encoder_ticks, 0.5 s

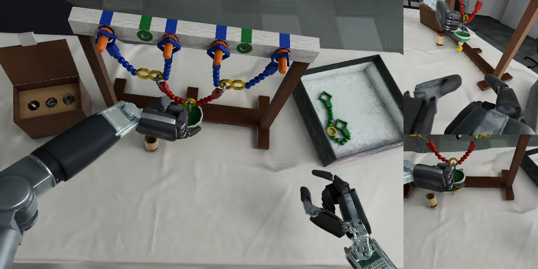R joints 8 -57 9 -118 -24 1 -15, 323 -263 147, 66 72 -21, 75 -61 25, 33, tips 9 15 127, 9 77 144, -2 35 87, -18 32 83, -36 29 82. L joints -84 22 -78 -40 -112 11 52, 501 -17 92, 51 -75 -42, -84 -53 -9, 68, tips -7 -6 124, -8 87 144, 4 33 85, 21 31 80, 37 31 78. Camera 154 1 757, 40 -7 -91, -1 -100 7
2137,1395,2146,701,1775,2061,1879,33,9,15,127,9,77,144,-2,35,87,-18,32,83,-36,29,82,1095,2297,1159,1597,774,2176,2638,68,-7,-6,124,-8,87,144,4,33,85,21,31,80,37,31,78

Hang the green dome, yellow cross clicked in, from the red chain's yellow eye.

2137,1395,2146,701,1775,2061,1879,40,9,15,127,9,76,144,-2,35,87,-18,32,83,-36,29,82,1102,2284,1161,1617,778,2181,2651,45,-7,-7,124,-8,86,144,4,34,85,21,31,80,37,31,78
